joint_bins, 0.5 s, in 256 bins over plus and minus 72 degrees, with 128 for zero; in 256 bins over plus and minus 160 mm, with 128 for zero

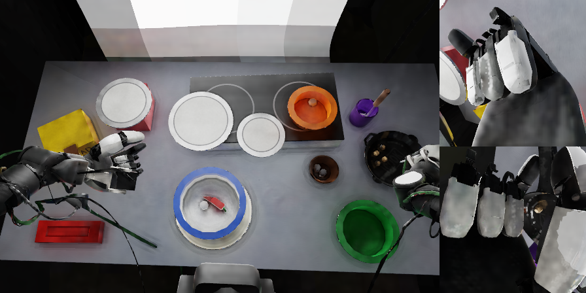R joints -63 -54 68 -74 -52 43, 360 -502 42, -2 0 -100, -77 64 2, 15, tips 44 92 65, 46 50 70, 26 75 5, 39 74 -10, 51 73 -28. L joints 34 -41 61 -20 39 -74, 440 212 144, 81 -56 -16, -13 9 -99, 25, tips 19 -97 76, 19 -46 77, 18 -73 13, 35 -73 3, 51 -72 -7. Camera 150 -8 870, 36 4 -93, 2 -100 -4

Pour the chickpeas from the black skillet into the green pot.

128 132 121 128 126 127 0 128 128 128 128 128 128 128 128 128 128 128 128 128 128 128 128 128 128 128 128 128 76 128 128 128 128 129 128 128 128 128 128 128 128 128 128 128
